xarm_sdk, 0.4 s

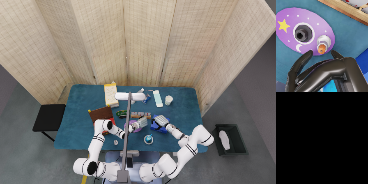R 349 -189 202, -27 65 -70, 89 46 8, 42, tips -25 99 118, -42 131 139, -43 79 93, -54 79 74, -68 84 61. L 427 -78 82, 5 13 -99, 36 -93 -11, 33, tips 32 93 120, 53 123 136, 49 78 87, 63 78 74, 72 83 55. Camera -123 -33 1402, 56 -2 -83, 0 -100 2
right.set_servo_cartesian([349.1, -189.4, 202.2, 173.4, -44.8, 122.0])
right.set_gripper_position(348)
right.move_thumb(-24.5, 98.6, 118.4)
right.move_index(-41.6, 131.1, 139.2)
right.move_middle(-42.8, 79.4, 92.6)
right.move_ring(-54.4, 79.1, 74.4)
right.move_little(-68.3, 84.1, 61.3)
left.set_servo_cartesian([427.2, -77.5, 82.2, -173.9, -5.5, 20.8])
left.set_gripper_position(287)
left.move_thumb(31.6, 92.6, 120.3)
left.move_index(53.4, 122.8, 135.6)
left.move_middle(49.4, 78.0, 86.6)
left.move_ring(63.1, 78.0, 73.7)
left.move_little(72.1, 83.5, 54.6)

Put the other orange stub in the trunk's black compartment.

right.set_servo_cartesian([349.1, -189.4, 202.2, 173.4, -44.7, 122.1])
right.set_gripper_position(397)
right.move_thumb(-24.5, 98.6, 118.3)
right.move_index(-41.6, 130.7, 139.1)
right.move_middle(-42.8, 79.4, 92.5)
right.move_ring(-54.3, 79.1, 74.3)
left.set_servo_cartesian([425.1, -76.4, 75.7, -173.7, -5.5, 20.8])
left.set_gripper_position(265)
